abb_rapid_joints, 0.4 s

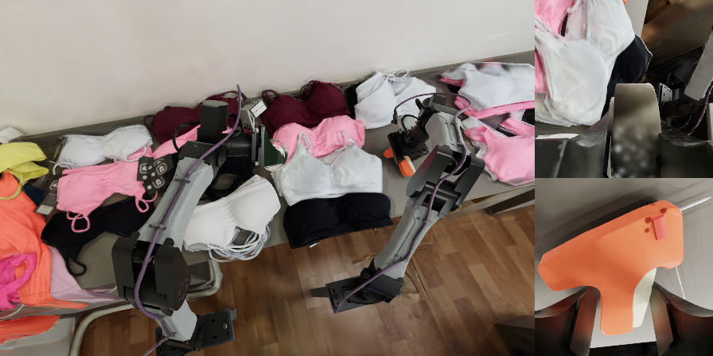R joints -36 137 116 -60 -1 -36, 371 -546 21, 14 -9 -99, -2 -100 9, 51. L joints -23 111 96 -22 61 -10, 367 -74 232, 0 -96 -29, -71 -21 67, 23. Camera 51 31 802, 42 -10 -90, -22 -97 0
T_ROB_R: MoveAbsJ [-36.3,136.7,116.3,-60.2,-0.7,-35.6], vmax, fine, tool0;
T_ROB_R: g_MoveTo 50.7;
T_ROB_L: MoveAbsJ [-23.5,111.4,95.5,-22.2,61.3,-9.9], vmax, fine, tool0;
T_ROB_L: g_MoveTo 23.1;

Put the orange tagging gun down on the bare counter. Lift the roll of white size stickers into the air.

T_ROB_R: MoveAbsJ [-36.7,137.4,118.1,-60.2,0.3,-36.7], vmax, fine, tool0;
T_ROB_R: g_MoveTo 16.7;
T_ROB_L: MoveAbsJ [-25.6,114.2,97.0,-10.9,65.3,-19.4], vmax, fine, tool0;
T_ROB_L: g_MoveTo 0.0;
